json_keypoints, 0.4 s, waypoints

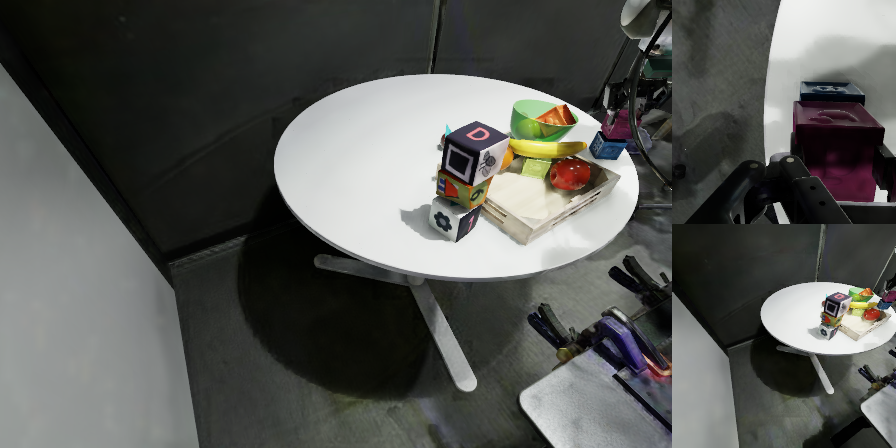R 549 -407 100, -2 -2 -100, 59 81 -3, 48. Camera 148 550 571, 65 -25 -71, -43 -90 -8
{"arm": {"points": [552.0, -404.6, 220.2, 529.1, -434.4, 101.3, 569.6, -379.4, 99.3]}}

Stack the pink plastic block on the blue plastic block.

{"arm": {"points": [552.5, -406.7, 218.9, 543.6, -416.6, 98.8, 560.4, -394.3, 98.9]}}
